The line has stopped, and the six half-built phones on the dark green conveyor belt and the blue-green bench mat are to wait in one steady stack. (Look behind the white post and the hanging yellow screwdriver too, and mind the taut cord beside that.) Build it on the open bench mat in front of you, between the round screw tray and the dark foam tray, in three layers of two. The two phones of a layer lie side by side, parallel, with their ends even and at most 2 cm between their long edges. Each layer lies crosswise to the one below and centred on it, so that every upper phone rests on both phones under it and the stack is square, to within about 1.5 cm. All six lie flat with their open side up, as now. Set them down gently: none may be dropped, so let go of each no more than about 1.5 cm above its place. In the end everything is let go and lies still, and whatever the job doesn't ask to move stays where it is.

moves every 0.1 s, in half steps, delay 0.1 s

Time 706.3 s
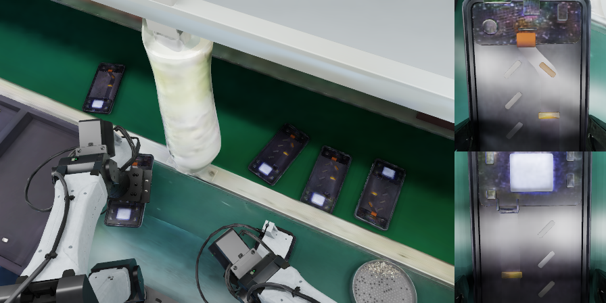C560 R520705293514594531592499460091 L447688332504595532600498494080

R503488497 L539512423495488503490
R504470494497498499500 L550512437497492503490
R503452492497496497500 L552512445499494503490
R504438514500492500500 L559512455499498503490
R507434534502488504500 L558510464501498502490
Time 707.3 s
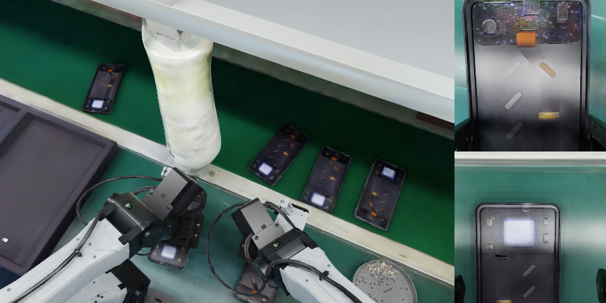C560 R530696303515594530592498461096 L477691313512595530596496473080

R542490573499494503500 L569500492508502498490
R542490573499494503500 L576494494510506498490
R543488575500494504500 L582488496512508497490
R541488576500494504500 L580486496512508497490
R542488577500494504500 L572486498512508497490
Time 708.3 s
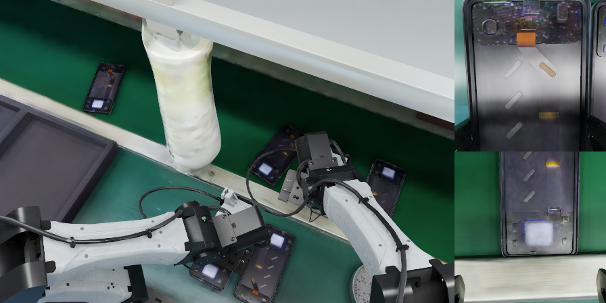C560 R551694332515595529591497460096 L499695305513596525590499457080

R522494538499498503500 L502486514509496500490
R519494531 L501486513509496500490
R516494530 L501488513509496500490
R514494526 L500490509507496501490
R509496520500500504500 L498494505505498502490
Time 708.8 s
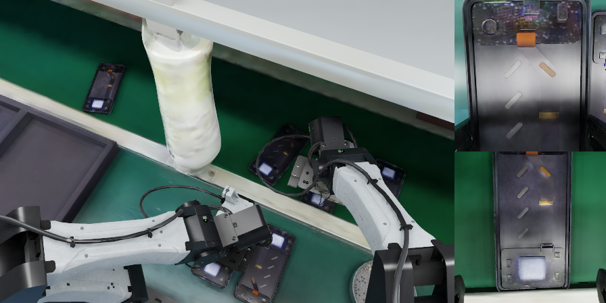C560 R555693337516595528592497460096 L500694306514595528591499458080

R508494518 L496498502
R507494519 L496500500
R509494520502502504500 L496500500
R509496520
R508496518
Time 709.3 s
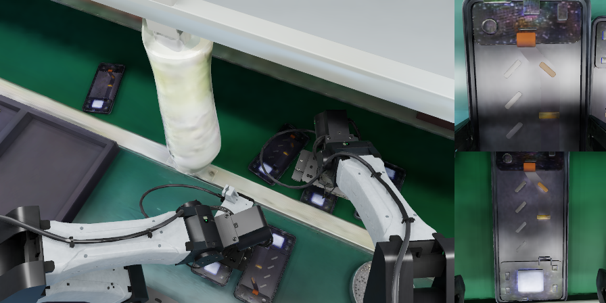C560 R558693340516595528591497459096 L499693306512595530591501458080

R505496515
R501496513
R499496507
R499496507
R499496507
R499496507
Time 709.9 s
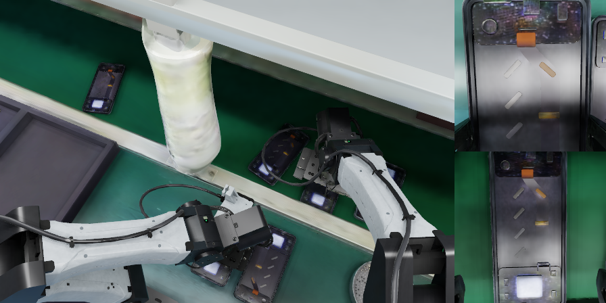C560 R558693341516595528591497459096 L499693306512595530591501458080

R499496507
hold
hold
hold
hold
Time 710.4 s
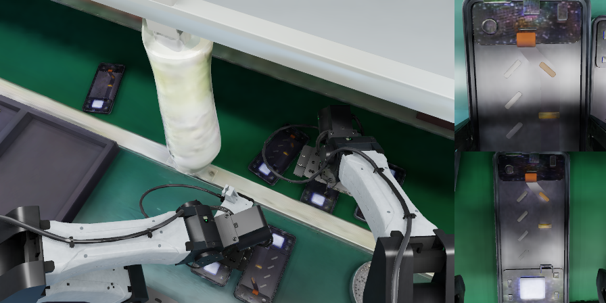C560 R558692342514595529591499459096 L499693306512595530591501458080

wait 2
R505514515504502500500 L513510500501500493490
R511528533509502500500 L526520504503500488490
R515550537507502501500 L522538501502500490490
R516564535506502499500 L509556496499500498490
R512560525504502500500 L495560489498500505490
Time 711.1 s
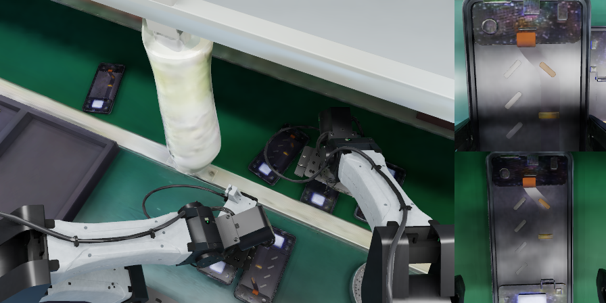C560 R560699345514595528591499458096 L502696307516594531591498458080

R508552518503500501500 L491554489498500505490
R505534511 L492538493
R504524505 L491530495
R501512502 L494520496
R500508500 L492518497
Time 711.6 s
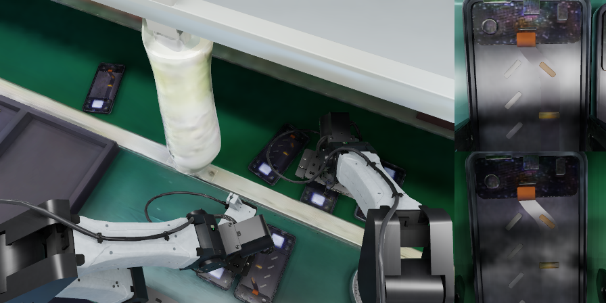C560 R562705348514595529590499457096 L502701306515594530590500457080

R498510496 L491516495
R498510496 L489518496
R500510496 L487518495
R498508496 L487518495
R499504498 L489514496
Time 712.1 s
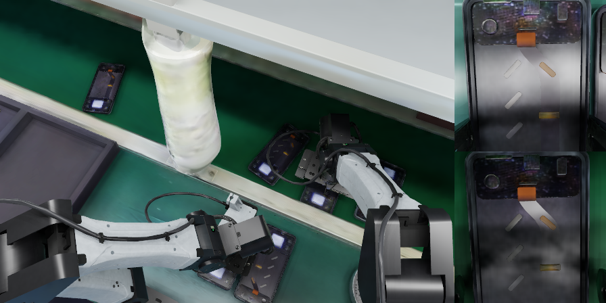C560 R562706347514595529591499458096 L501703306515594530590500457080

L495506498
R500500500499500498468 L500502500500498500514
R500500500499500498468 L498500501501500502510
R500500500499500498481 L498502501499500503508
R500500500499500498486 L496502500
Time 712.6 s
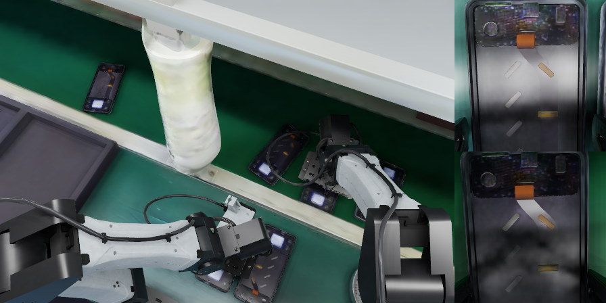C560 R562707347514595529591500458079 L501703305514594530591500458089

R501492502499500498486 L497494499
R502486504499500498486 L498486501
R502468504 L496468500499502503500
R501452502497498499490 L496450500500504504500
R488438497500484500490 L490440511503508501500
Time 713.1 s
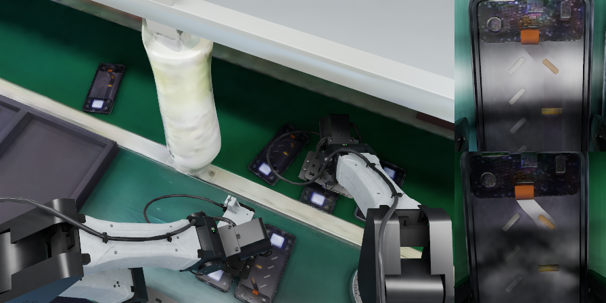C560 R562705347514595528591499458079 L500701305512595529591501458089

R474428492504472500490 L479442521506512499500
R457432474507460501490 L455458532507514501509
R445432457507452501490 L440468541509512500509
R433440445507446501490 L431482542509512500505
R427450447510444502490 L428496535507514501500
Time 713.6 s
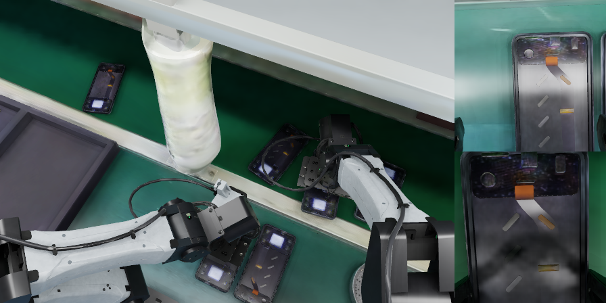C560 R556700340508596527597498478079 L493692313517592536590500457098

R430458448510446502490 L433500531506516499500
R434458451511446504490 L439498530507518497500
R433458454512446503490 L444494532508516494500
R433458454513446505490 L450490534511516491500
R429460451513446505490 L453488537513516490500
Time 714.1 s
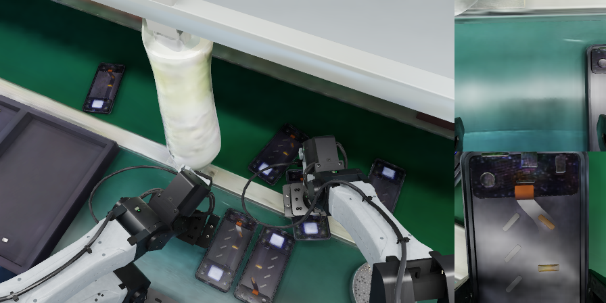C560 R544699326499596526599498511079 L477691321517589542592501460098

R429462451511446506490 L457484542517516488500
R429464451511446506490 L462480546517516490500
R431466450510446507490 L464478552519514489500
R432468448510446507490 L464480556518514492500
R431470446508446507490 L463478559518512492500
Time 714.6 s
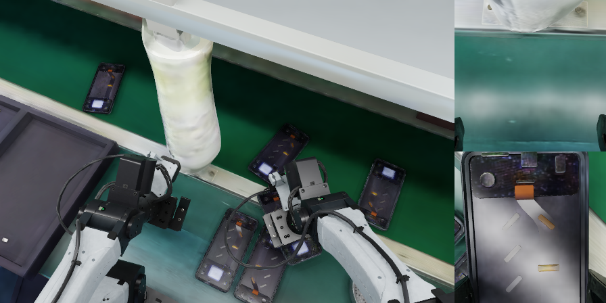C560 R532697315489596525590499543079 L463690330517585550594501466098

R431470441508446507490 L464476565516510492500
R430472439506446508490 L464468574519508493500
R433474436505446506490 L464460585519508493500
R433474436503446507490 L463456592522506494500
R434476433503448507490 L463460592518506496500
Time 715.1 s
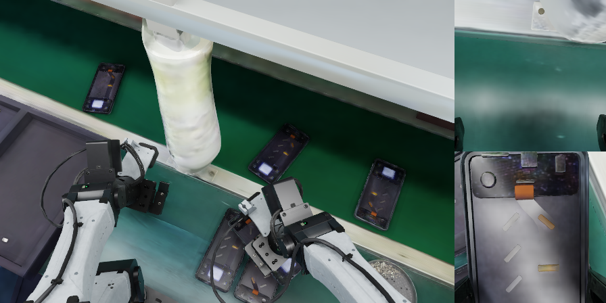C560 R520695303481596521571499570079 L452692339516586548595499470098

R434476433503450507490 L464460594518504496500
R440476437503454507490 L464464594514504496500
R446476444502460508490 L463466592512502497500
R458478456502468508490 L463470592512502497500
R465480461501476506490 L463472592509500496500
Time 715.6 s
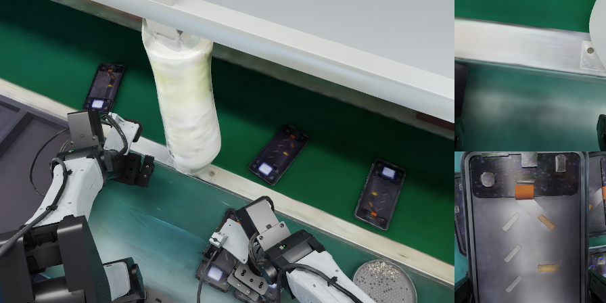C560 R510694294475596516550499586079 L444690352514586548596499473098

R477482473501484506490 L464476589507500497500
R485480483501490506490 L464476589505500497500
R492480488502496508490 L463480587504500498500
R493480490502496508490 L461484584501498497500
R493480490502498508490 L459490578499498498500
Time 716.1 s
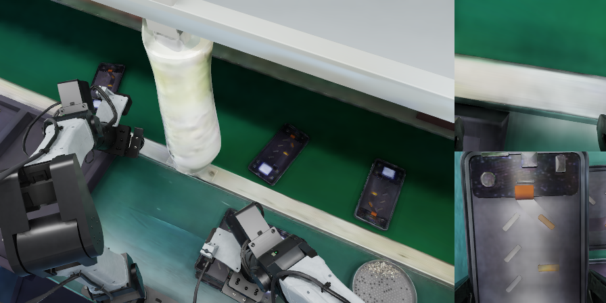C560 R508695291474596513544499590079 L436689370513587548597499476098

R492480493502498508490 L459494574497496499500
R493484494501498506490 L458496572495496498500
R495490494 L458498572495496498500
R497498495 L456500571493496499500
L456502567492496497500
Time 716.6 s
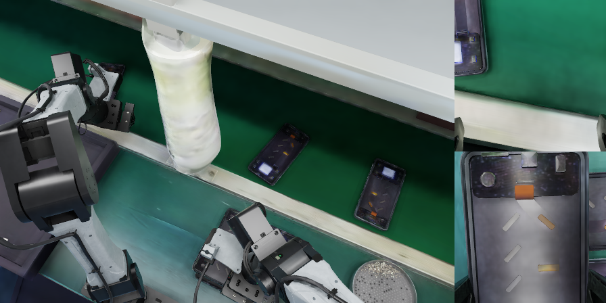C560 R507692290471595513543500590079 L428690386510589545598499479098

L457504564492494497500
L458506561491494495500
L458508561491494495500
L459508559491494495500
L467506539494496496500
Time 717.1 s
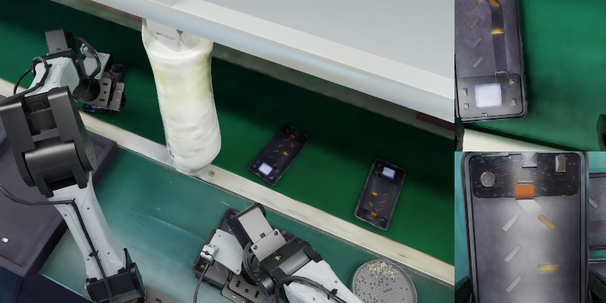C560 R507692290471595513543500590080 L420692401508591541598500483098

L474504530494496496500
L478502523496498495500
L476500529
L478502523
L485502511
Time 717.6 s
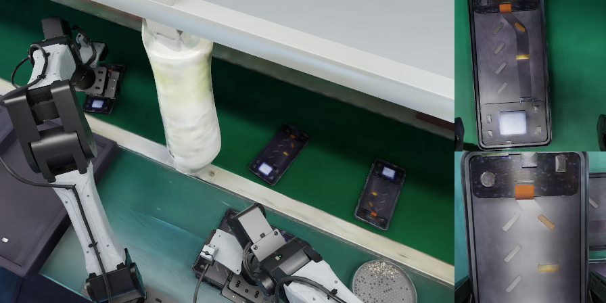C560 R507692290471595513543500590080 L416693408507592540599500484098

L487500510500498496500
L490500511
L487498519
L486498522503498497500
L485500520
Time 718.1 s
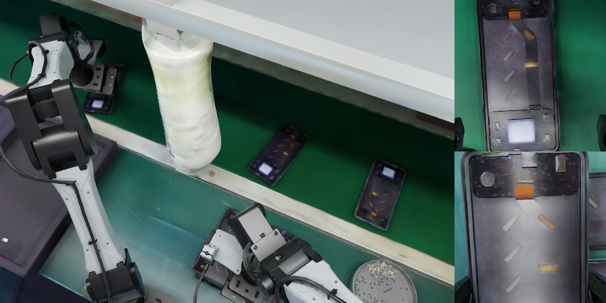C560 R507692290471595513543500590080 L414693410506592540599500485098

L489500514503498497500
L491500509
L491500504
L494500505
L494500505
L494500505
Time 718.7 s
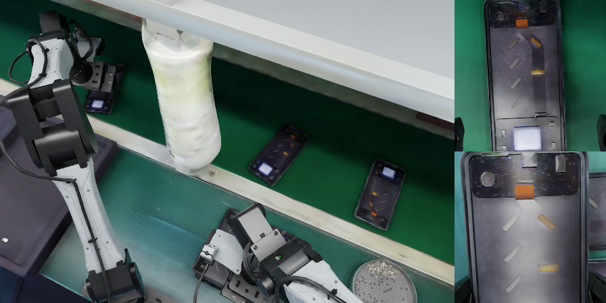C560 R507692290471595513543500590080 L413693412505591540599501485098

L497498503
hold
L507498501
L507500501
L504500500
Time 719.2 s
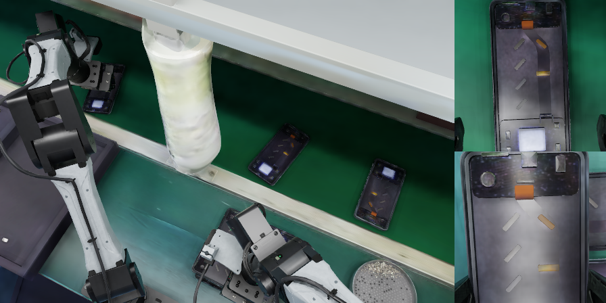C560 R507692290471595513543500590080 L412693412506591541599499486098

hold
hold
hold
R495508509503500503490 L500514513503498501500
R492518517507500506490 L496526526505494502500
R495534513506500504490 L501546535503494501500
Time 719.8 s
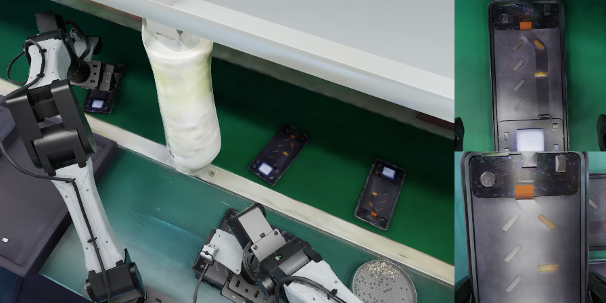C560 R506692290470594515543500590080 L412694413507591541599498487098

R501548506 L502560539
R504552500497500499490 L501556537
R505552497494500496490 L505546531502498504500
R504538500 L504522527504500505500
R503528501 L500504524505500506500
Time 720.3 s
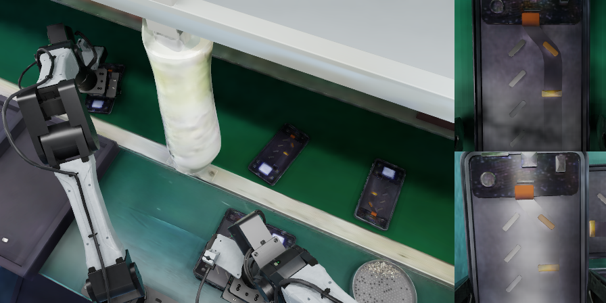C560 R507699289470594514543500590080 L412705417508591540599496489098

R503520501 L499504516
R502518499 L499504512
R502518499 L500504509
R504518498 L501504506
R504516498 L501504506
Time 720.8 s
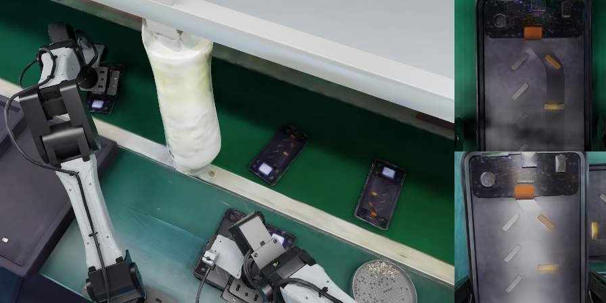C560 R507700290470594515542499591080 L412705418507591541599497489098

R503518497 L501504506
R503514497 L500504504
R504508498
R500502500500500500514 L498502501500498500467
R501500502500500500513 L497502499500498500467
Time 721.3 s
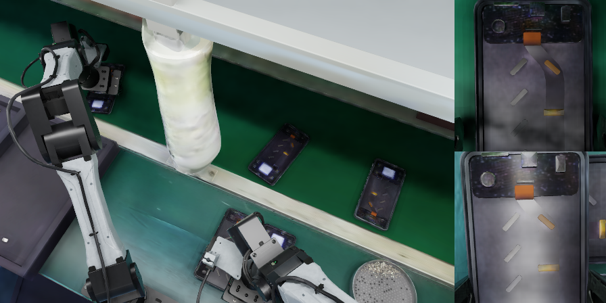C560 R507702289471595513542500591081 L412706419506591541599499489083

R501500502500500500511 L499502498499500498482
R502502499 L499502498499500498486
R501494497 L500496500499500498486
R501488497 L501488502499500498486
R504472494497500499500 L504472498
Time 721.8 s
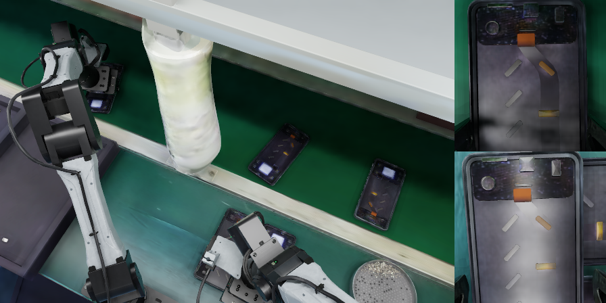C560 R507702290471595514542500591090 L412706419505591542599499489080

R506454493497502497500 L504454494497502499490
R516440506498510501500 L510438484498510501490
R526434519503518501500 L515424475501518502490
R549450530503530501508 L523424454501526502490
R563468533500538500508 L532408439503530503490
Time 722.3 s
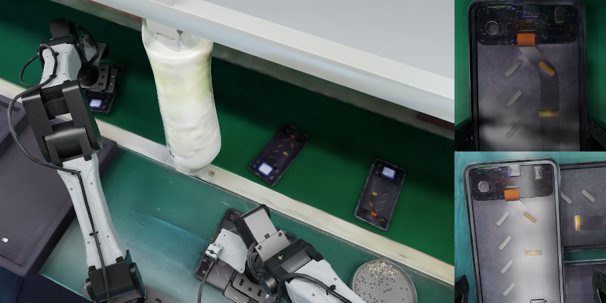C560 R510695292471594516548500588093 L414704416507593537599498485080

R575480534499544498505 L536398429505534502490
R578484535499546498500 L538398430508536503490
R576484536499546498500 L538408430512536501490
R578486535502546499500 L540424424509538500490
R577486537502546499500 L539436423511538499490
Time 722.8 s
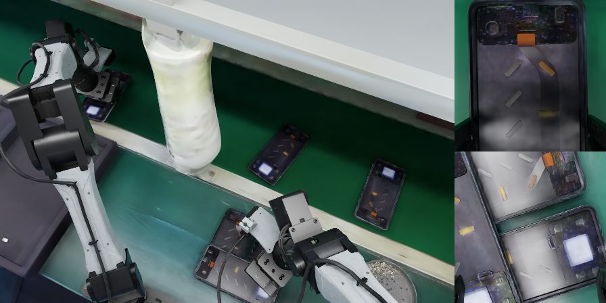C560 R524694299476595521569501573096 L419695403512594532595498470080

R577484539502546499500 L536440424513538499490
R576484540501546497500 L534444421514536498490
R575482543503546497500 L529446423516536497490
R575486545501546497500 L527450424516536497490
R577492544501548497500 L529456423516536497490
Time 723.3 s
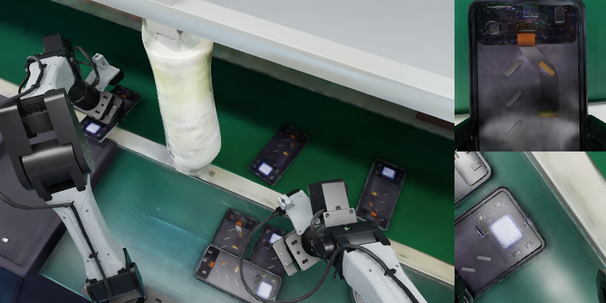C560 R541692307484595528588501547096 L426691385520594528587497450080

R579494543499548498500 L530462420515536495490
R578492546501548497500 L531464420515534495490
R577488548503548497500 L530466420515534495490
R579488547503550497500 L530468418515534495490
R579490547503550497500 L531470415513536494490
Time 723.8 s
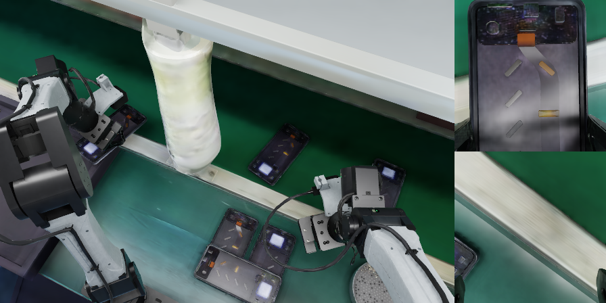C560 R556693314493595530598501519096 L430690368526593526576497436080

R581490547503550497500 L532472412510536493490
R581490547503550497500 L533472410510536493490
R581490547503550497500 L537476404507536492490
R583490546503550497500 L542478399507536492490
R582492544501550497500 L545478400505536491490
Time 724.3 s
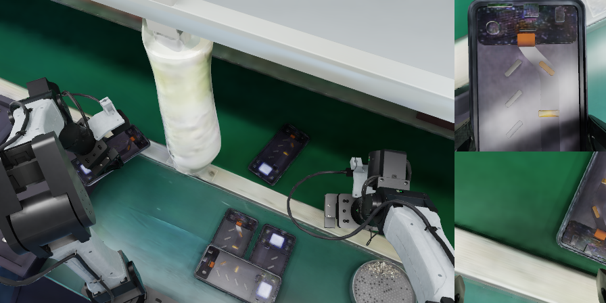C560 R569693321501595531600501493096 L433689355530593523565499424080

R581492542500550496500 L549480401505536491490
R580492540498548496500 L552482403504534489490
R573494535498544496500 L558484405504532489490
R569494530498540496500 L564486409502532490490
R554496521498532496500 L572486416502530490490
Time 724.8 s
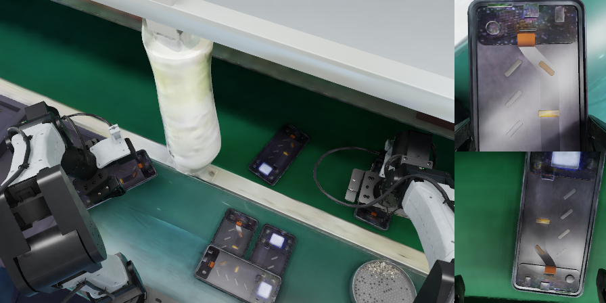C560 R585693331510595530593501464096 L439688337533593518548499412080

R544494519498524496500 L578488420501530488490
R527494510498516496500 L586492428501530488490
R518494505498510496500 L591494434499528487490
R510496498497508497500 L596496441499526487490
R510496498497506497500 L597496447499524487490
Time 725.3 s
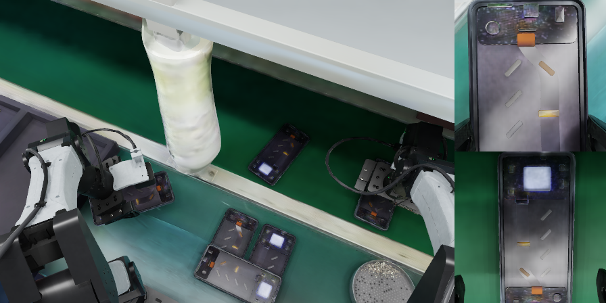C560 R589693334513595530590501457096 L452688327536593512531500405080

R509496500498506496500 L599496452499522487490
R509496500498506496500 L598496459499520489490
R509496500498506496500 L598496464499520489490
R506498499 L596496469501520488490
L595498472499520489490
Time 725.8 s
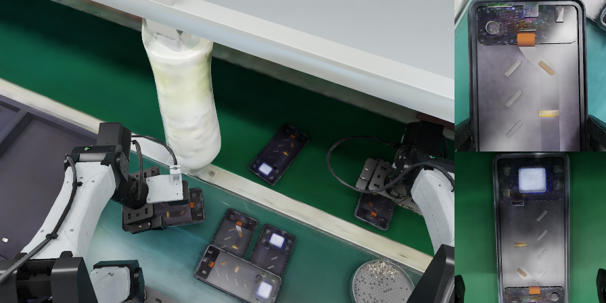C560 R590692334514595529589500455096 L468689321538592505512500401080

L594498475499520489490
L588498477499520489490
L587500478498520490490
L589500479498522492490
L589496483500522491490
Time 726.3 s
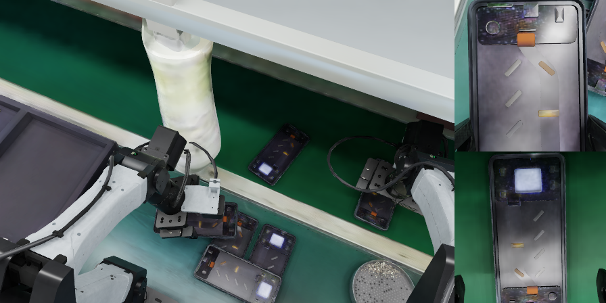C560 R590692334515595528589499454096 L488690316539592494490498401080

L590490490502524490490
L590486494504524489490
L587486493503524492490
L561486494503516492490
L551484496503512492490
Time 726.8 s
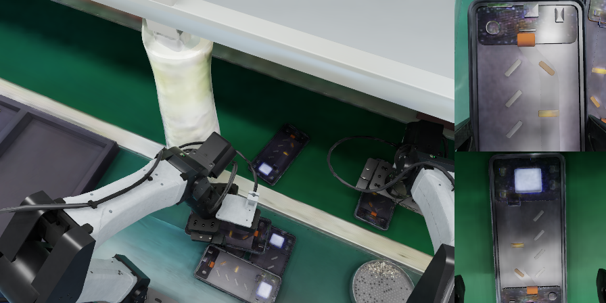C560 R590692334515595528589499454096 L503692313538591486473497404080

L544486495501512493490
L544486495502514495490
L542486492501514493490
L533484491501510493490
L528484494501508493490
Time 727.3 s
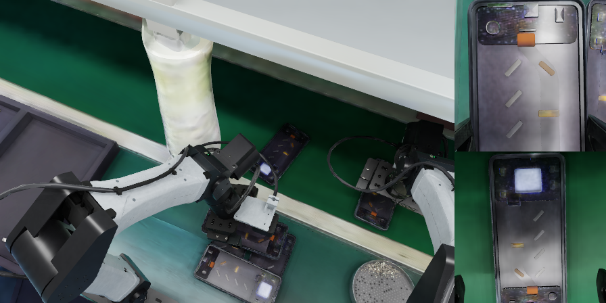C560 R590692334515595528589499454096 L511692312537591483464497407080

L522484494499506494490
L520486495500506496490
L519486493500506496490
L523486492500508496490
L521486493499508494490
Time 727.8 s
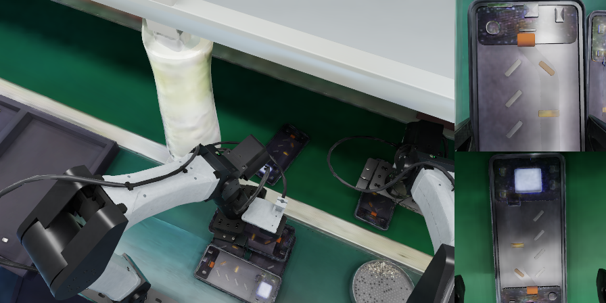C560 R590692334515595528589499454096 L515692311536591482461497408080

L515484495499504494490
L509484496499504494490
L506484495501502493490
L506484495501502493490
L506484493499502494490
